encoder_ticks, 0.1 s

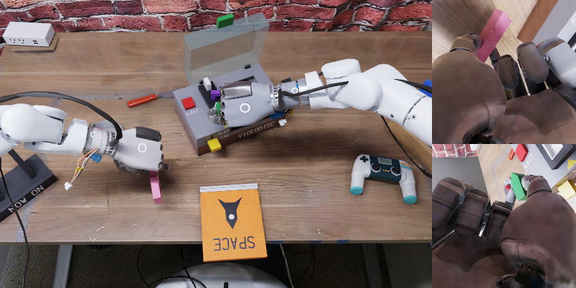R joints 11 -47 -81 -83 -96 27 -46, 575 8 175, 66 42 -62, 26 -90 -34, 13, tips -56 -153 231, -54 -173 231, -28 -145 134, -8 -148 132, 10 -153 129. L joints 11 64 58 -95 84 -53 27, 476 174 66, 39 1 -92, 25 -96 10, 15, tips -64 154 216, -64 178 217, -32 146 134, -10 144 129, 6 152 117. Camera 40 13 880, 53 1 -85, 1 -100 0
2168,1514,1123,1105,955,2356,1522,13,-56,-153,231,-54,-173,231,-28,-145,134,-8,-148,132,10,-153,129,2177,2773,2713,967,3007,1442,2355,15,-64,154,216,-64,178,217,-32,146,134,-10,144,129,6,152,117

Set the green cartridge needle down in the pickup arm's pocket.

2233,1600,1088,1208,825,2358,1491,0,-56,-153,231,-54,-173,231,-28,-144,134,-8,-148,132,10,-153,129,2186,2757,2736,976,3069,1464,2363,0,-64,154,216,-64,178,217,-32,146,134,-10,144,129,6,152,117
